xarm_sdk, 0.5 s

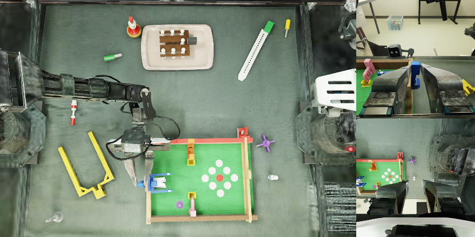R 0 -297 337, -1 1 -100, 1 -100 -1, 22. L -138 78 119, -97 0 -25, 0 100 0, 14. Camera -116 -4 858, 18 -2 -98, 0 -100 2
right.set_servo_cartesian([0.4, -297.3, 336.6, -179.7, 0.3, 0.6])
right.set_gripper_position(376)
left.set_servo_cartesian([-138.2, 78.0, 118.9, 179.6, -75.3, -179.6])
left.set_gripper_position(230)

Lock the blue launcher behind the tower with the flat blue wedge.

right.set_servo_cartesian([0.3, -297.1, 336.8, -179.6, 0.3, 0.6])
right.set_gripper_position(370)
left.set_servo_cartesian([-137.8, 78.4, 107.2, 179.0, -75.2, -179.0])
left.set_gripper_position(0)
